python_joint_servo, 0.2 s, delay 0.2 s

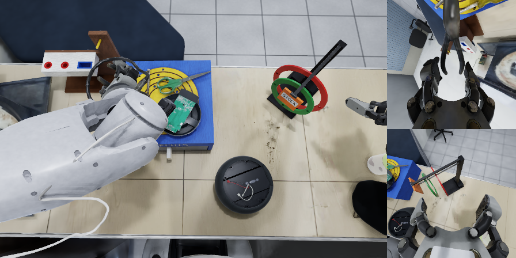R joints -59 -24 103 -121 -15 13 79, 457 -348 296, 79 22 -58, 27 -96 0, 121. L joints -63 -61 45 -114 33 -42 -63, 496 222 270, 68 36 -64, -68 64 -36, 54. Camera 240 37 753, 28 0 -96, 1 -100 0
right.servo_j([-1.034, -0.413, 1.803, -2.119, -0.260, 0.219, 1.383])
right.gripper.move(0.121)
left.servo_j([-1.098, -1.057, 0.779, -1.998, 0.569, -0.727, -1.102])
left.gripper.move(0.054)

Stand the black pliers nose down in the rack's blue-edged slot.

left.servo_j([-1.085, -0.787, 0.982, -2.084, 1.518, -0.795, -0.824])
left.gripper.move(0.013)
